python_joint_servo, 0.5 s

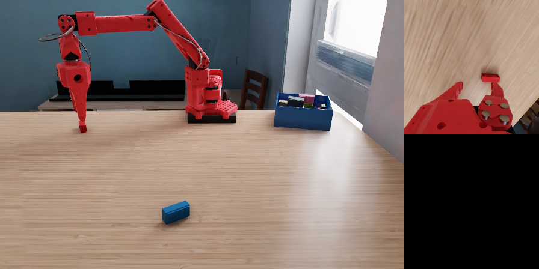R joints 69 38 -38 89 -81, 88 -242 48, 0 1 -100, -89 -46 0, 41. Camera 653 -26 238, -92 1 -38, 1 100 0
arm.servo_j([1.199, 0.669, -0.656, 1.561, -1.418])
arm.gripper.move(0.041)

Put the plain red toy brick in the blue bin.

arm.servo_j([1.295, 0.691, -0.613, 1.495, -1.410])
